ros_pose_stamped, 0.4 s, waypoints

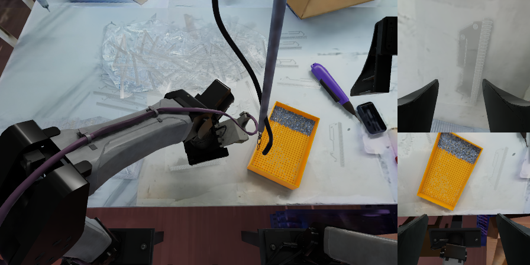R 267 -294 319, 48 1 -88, -1 -100 -1, 87. L 243 29 49, 5 -22 -97, -97 -22 0, 55. Camera 49 23 622, 40 0 -92, 0 -100 0
right_pose: {position: {x: 0.2667, y: -0.2937, z: 0.3195}, orientation: {x: -0.969, y: 0.008, z: -0.246, w: 0.005}}
right_gripper: {position: 0.0870}
left_pose: {position: {x: 0.2429, y: 0.0291, z: 0.0487}, orientation: {x: 0.777, y: -0.619, z: 0.091, w: 0.071}}
left_gripper: {position: 0.0551}

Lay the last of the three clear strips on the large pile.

right_pose: {position: {x: 0.2668, y: -0.2937, z: 0.3196}, orientation: {x: -0.969, y: 0.008, z: -0.247, w: 0.005}}
left_pose: {position: {x: 0.2377, y: 0.0250, z: 0.0398}, orientation: {x: 0.766, y: -0.633, z: 0.079, w: 0.076}}
left_gripper: {position: 0.0553}
